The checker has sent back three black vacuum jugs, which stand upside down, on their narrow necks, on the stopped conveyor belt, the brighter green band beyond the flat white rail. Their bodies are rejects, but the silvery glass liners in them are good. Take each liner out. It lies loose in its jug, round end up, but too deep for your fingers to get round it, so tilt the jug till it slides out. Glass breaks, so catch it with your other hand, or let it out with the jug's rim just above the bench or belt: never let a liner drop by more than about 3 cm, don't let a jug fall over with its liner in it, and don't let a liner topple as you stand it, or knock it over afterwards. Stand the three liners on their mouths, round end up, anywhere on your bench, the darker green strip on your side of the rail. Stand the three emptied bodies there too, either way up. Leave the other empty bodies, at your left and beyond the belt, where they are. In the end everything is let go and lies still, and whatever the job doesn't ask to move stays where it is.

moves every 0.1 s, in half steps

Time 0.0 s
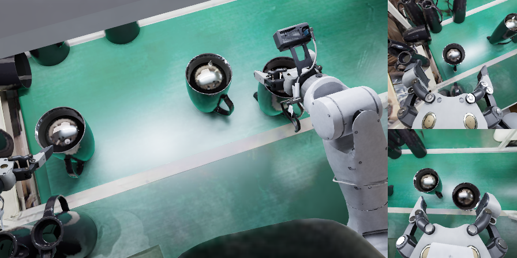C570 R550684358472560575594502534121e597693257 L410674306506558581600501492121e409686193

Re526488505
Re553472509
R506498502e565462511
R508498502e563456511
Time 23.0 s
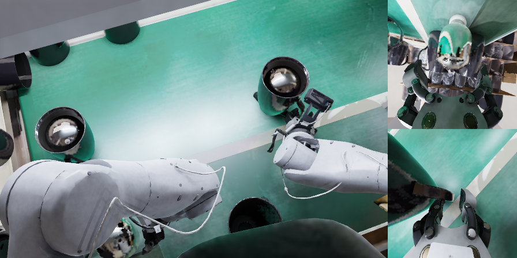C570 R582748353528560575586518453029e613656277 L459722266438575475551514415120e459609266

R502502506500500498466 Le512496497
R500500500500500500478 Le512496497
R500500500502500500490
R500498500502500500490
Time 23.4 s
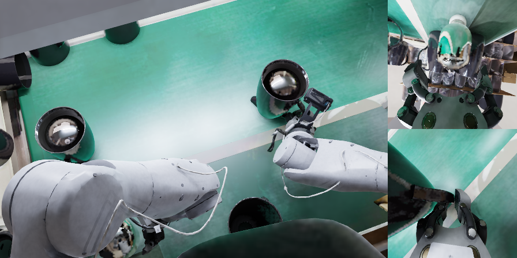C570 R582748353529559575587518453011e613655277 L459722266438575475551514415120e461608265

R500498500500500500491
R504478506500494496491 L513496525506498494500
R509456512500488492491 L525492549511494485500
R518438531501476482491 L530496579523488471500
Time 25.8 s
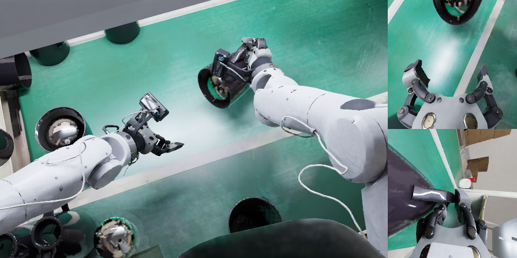C570 R535708392485538591514410540011e563623288 L481725333555562556571500430120e410631252

R420530498508492470491 L496500502
R450528501505496482491 L496500502
R468522500503496490491 L496500502
R490512503
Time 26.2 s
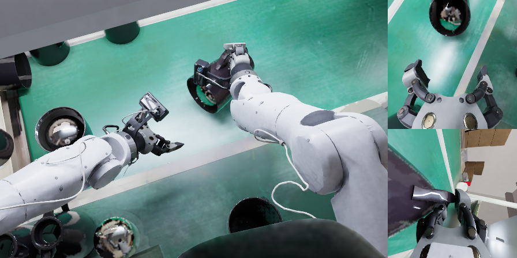C570 R526714391487537592502408538011e554629287 L481725333555562556571500430120e410631252

R498502502e506508502 L496500502
R500496504e510502503
R504496504
R504496502
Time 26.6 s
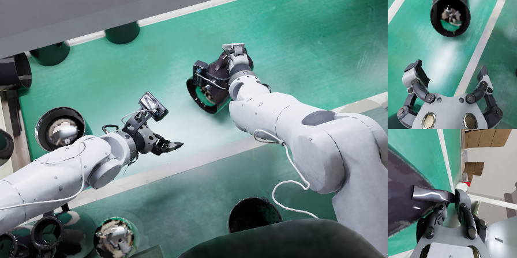C570 R525714391487537592501407538011e554630287 L480724334555562556571500430120e410631252

R502498502
R502496504
R502496504
R502496502
R502496502
R502496502
R502496504
R502496504
R502496504
R502496502
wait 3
R492494494506498494491
R481494487507496486491
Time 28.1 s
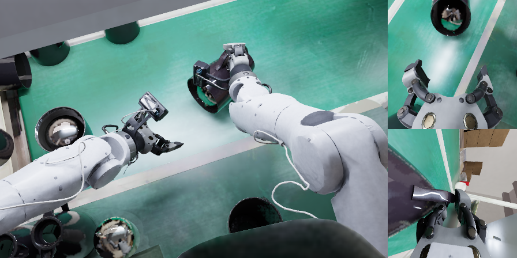C570 R525713391488536593498407536011e552630287 L480724334555562556571501430120e410631252

R467496474515496477491
R458492466525498473491
R452498456525496473491
R452500454521496473491e451524477
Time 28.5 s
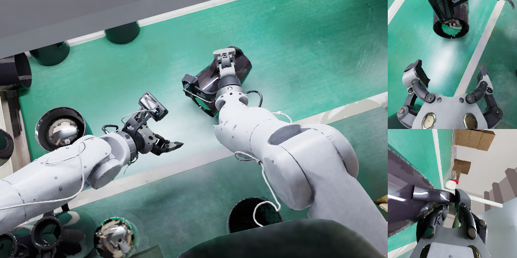C570 R518710385492522597481404520011e542633282 L480724334555562556571501430120e410631252

R458492460521498475491e461520478
R460490462519500481491
R462492466515498483491
R464490470513496483491
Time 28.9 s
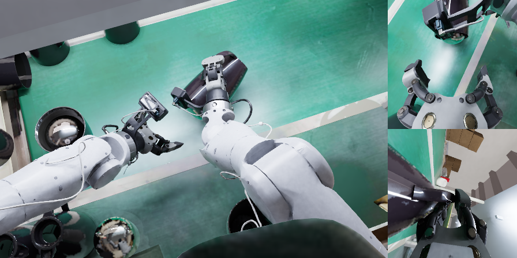C570 R512708378495510599468406508011e535636278 L480724334555562556571501430120e410631252

R479492481511498487491e494510496
R489500491506498492491e508510506
R514508507
R525506519
